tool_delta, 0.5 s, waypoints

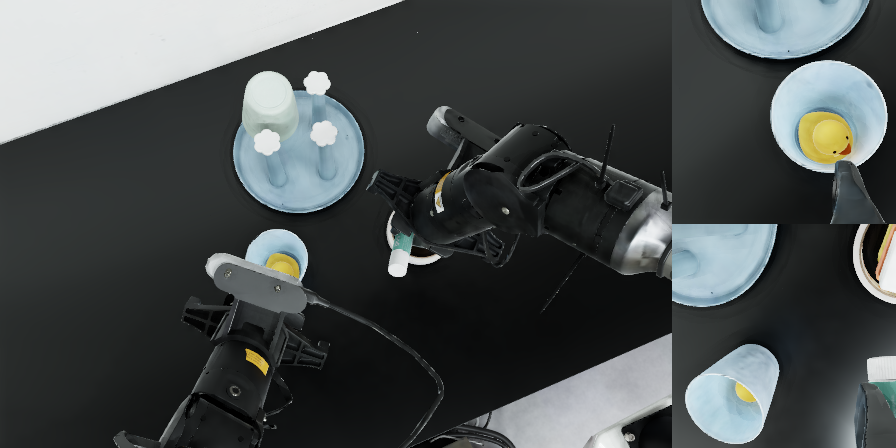R 81 602 151, -24 97 5, 86 24 -45, 18. L -69 620 79, 12 80 59, 94 9 -32, 28. Camera 765, 0 97 25, 100 0 0

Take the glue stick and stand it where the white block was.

R412491520498456512496 L483522465486536523505
